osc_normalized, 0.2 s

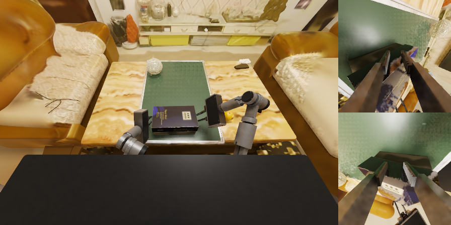R 498 -185 80, 21 42 -88, -97 -2 -24, 32. L 483 106 83, 68 -17 -71, 73 0 69, 23. Base. Camera 146 -1 696, 53 -1 -84, 0 -100 1

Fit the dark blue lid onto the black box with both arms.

[-0.007, -0.002, -0.029, 0.011, -0.089, 0.002, 0.30, -0.011, 0.003, -0.031, -0.002, -0.076, 0.004, 0.53, 0.000, 0.000, 0.000]
